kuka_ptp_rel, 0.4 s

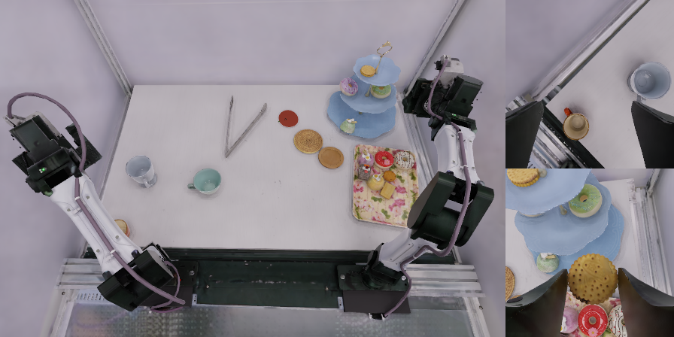R joints -23 93 78 -11 -22 -5, 467 -437 246, 91 2 -40, -2 -100 -8, 46. L joints 42 61 78 -56 -4 -3, 198 497 302, 53 57 -63, 73 -69 -1, 86. Camera -178 14 941, 50 3 -86, 3 -100 -2

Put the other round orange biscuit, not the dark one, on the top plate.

R: PTP_REL {A1 1.52, A2 18.66, A3 25.80, A4 -7.90, A5 -7.83, A6 -3.45}
R: GRIP(23.1)
L: GRIP(86.2)
